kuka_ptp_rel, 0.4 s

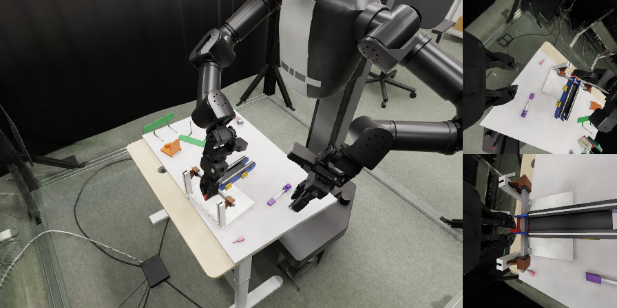R joints -61 -5 84 -58 63 -34 59, 490 43 102, 29 3 -96, -16 99 -1, 12. L joints 27 65 3 -137 30 60 -26, 299 270 174, 25 -35 -90, -82 -58 -1, 38. Camera 788 645 964, -40 -59 -70, -83 56 0

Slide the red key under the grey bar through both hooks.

R: PTP_REL {A1 0.11, A2 -0.03, A3 0.11, A4 -0.26, A5 -0.03, A6 0.25, A7 -0.07}
R: GRIP(24.7)
L: GRIP(38.6)
